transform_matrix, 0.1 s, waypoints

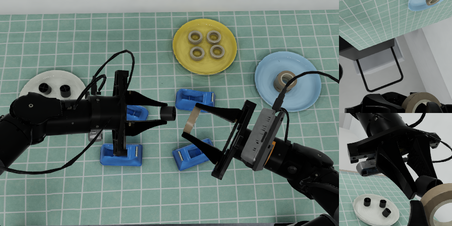R 197 -69 285, 46 89 3, 83 -44 33, 50. L 218 -1 278, 12 -92 -38, 92 -4 38, 24. Camera -1 0 858, 35 -3 -93, -3 -100 3
right matrix: -0.309 0.834 0.457 0.197 0.130 -0.439 0.889 -0.069 0.942 0.334 0.027 0.285; gripper: 0.050
left matrix: 0.363 0.924 0.118 0.218 0.397 -0.039 -0.917 -0.001 -0.843 0.380 -0.381 0.278; gripper: 0.024

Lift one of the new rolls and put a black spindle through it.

right matrix: -0.315 0.831 0.459 0.196 0.124 -0.444 0.888 -0.069 0.941 0.336 0.037 0.286; gripper: 0.044
left matrix: 0.352 0.931 0.094 0.216 0.382 -0.051 -0.923 -0.005 -0.855 0.360 -0.374 0.278; gripper: 0.019
